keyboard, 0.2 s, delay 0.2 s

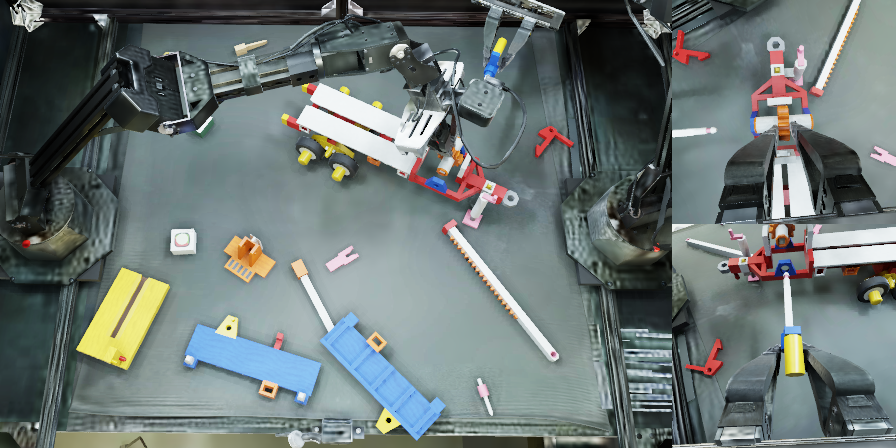R 267 887 624, -35 52 -78, -89 6 44, 17. L 174 855 450, 46 86 -23, -47 1 -89, 12. Camera 993, 0 93 35, 100 0 0

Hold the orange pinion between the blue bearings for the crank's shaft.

R> a1 f4 s4 x17 L> x12
